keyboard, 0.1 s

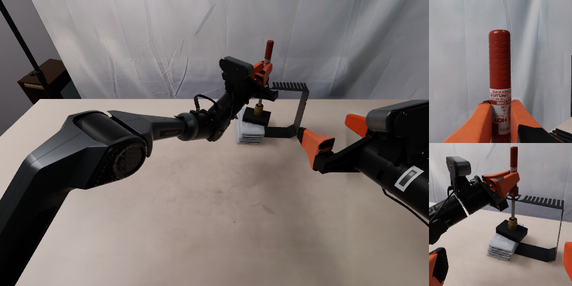R 199 246 282, -31 21 93, 95 0 32, 99. L 131 264 546, 65 -29 70, 73 0 -69, 16. Camera 493, 0 71 71, 100 0 0

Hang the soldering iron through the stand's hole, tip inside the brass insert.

L> x16
